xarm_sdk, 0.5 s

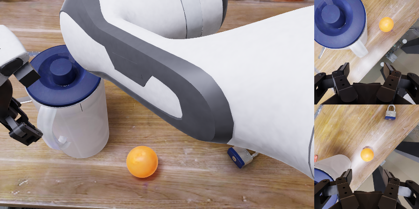R 417 15 341, 1 0 -100, -78 -63 -1, 59. L 345 225 315, 22 -14 -97, -74 -67 -7, 66. Camera 7 -21 885, 56 2 -83, 4 -100 0
right.set_servo_cartesian([416.8, 14.9, 340.6, -179.6, -0.3, -51.1])
right.set_gripper_position(590)
left.set_servo_cartesian([345.5, 225.4, 314.5, -175.6, -14.3, -49.2])
left.set_gripper_position(658)

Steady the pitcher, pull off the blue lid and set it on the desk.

right.set_servo_cartesian([447.1, 86.3, 334.8, -180.4, -0.2, -40.8])
left.set_servo_cartesian([342.7, 223.8, 307.9, -175.8, -19.0, -37.1])
left.set_gripper_position(660)
